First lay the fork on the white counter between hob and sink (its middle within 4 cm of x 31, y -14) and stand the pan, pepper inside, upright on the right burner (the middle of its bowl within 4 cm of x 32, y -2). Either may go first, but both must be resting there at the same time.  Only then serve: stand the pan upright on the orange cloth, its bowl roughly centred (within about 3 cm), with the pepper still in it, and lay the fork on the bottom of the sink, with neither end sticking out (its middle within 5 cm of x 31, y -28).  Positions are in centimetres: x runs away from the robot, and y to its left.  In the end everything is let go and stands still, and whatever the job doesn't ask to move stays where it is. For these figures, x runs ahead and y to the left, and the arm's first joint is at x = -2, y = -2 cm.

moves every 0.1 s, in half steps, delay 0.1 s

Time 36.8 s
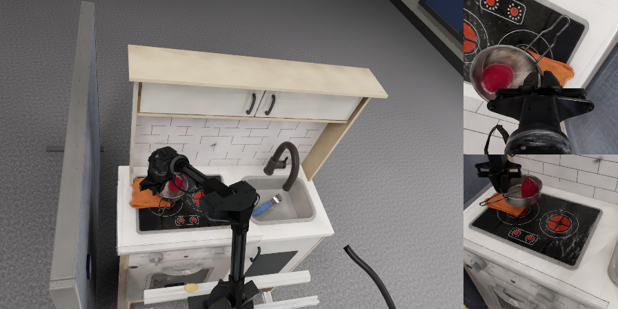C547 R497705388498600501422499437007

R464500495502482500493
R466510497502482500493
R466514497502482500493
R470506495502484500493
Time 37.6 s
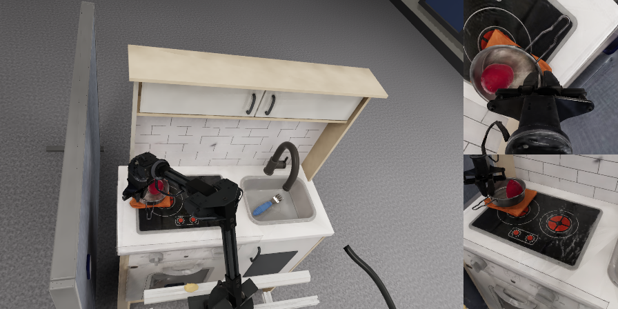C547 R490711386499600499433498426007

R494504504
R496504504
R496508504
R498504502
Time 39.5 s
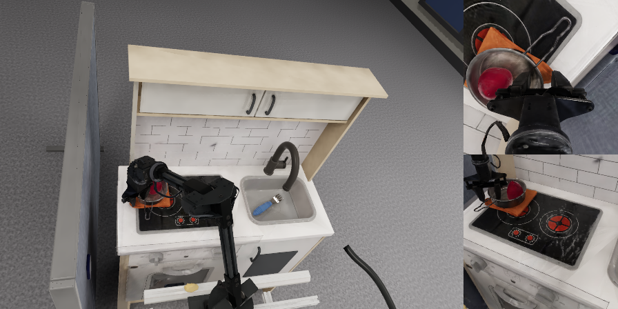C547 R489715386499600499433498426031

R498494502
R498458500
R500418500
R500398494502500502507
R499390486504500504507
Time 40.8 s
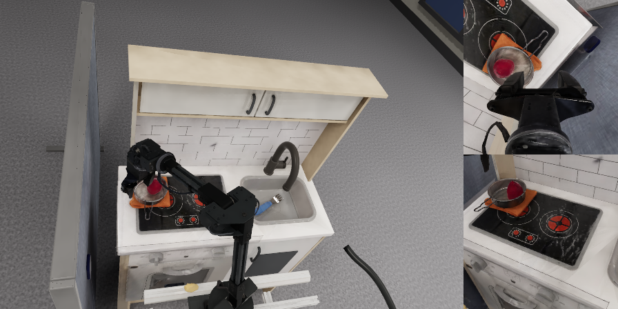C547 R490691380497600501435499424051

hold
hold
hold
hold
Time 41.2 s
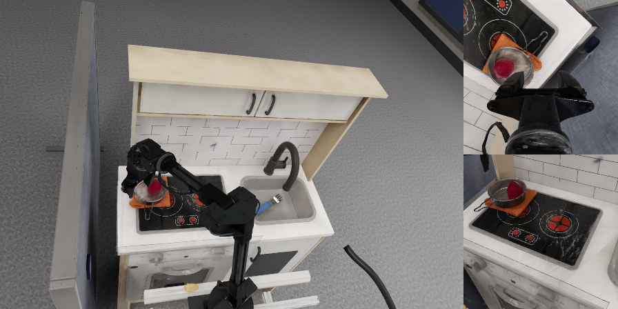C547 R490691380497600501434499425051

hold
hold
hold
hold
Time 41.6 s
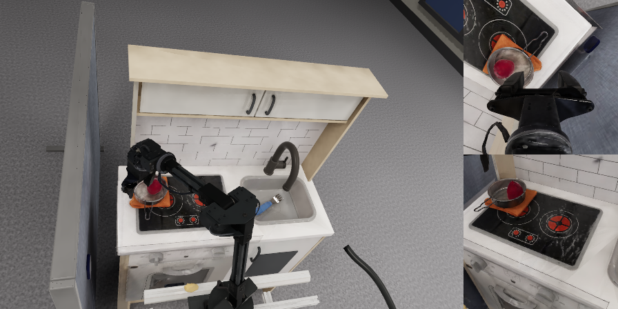C547 R490691380497600501434499425051

hold
hold
hold
hold
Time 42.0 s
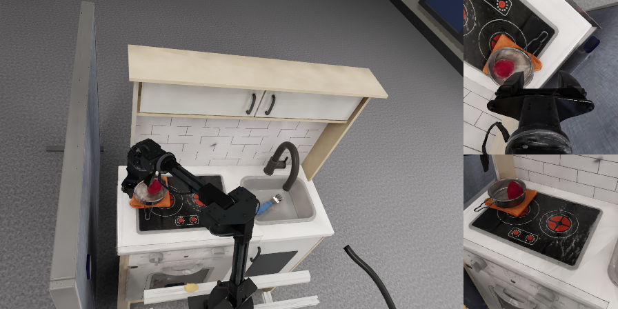C547 R490691380497600501434499425051

hold
hold
hold
hold
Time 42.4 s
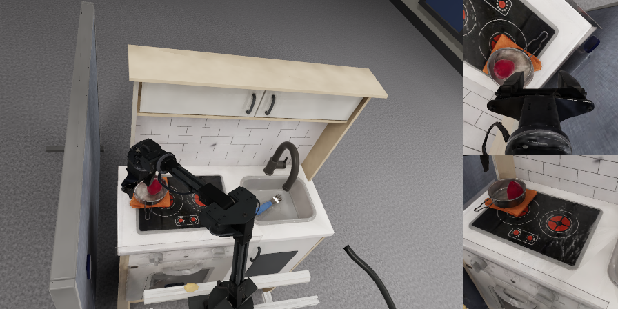C547 R490691380497600501434499425051

done
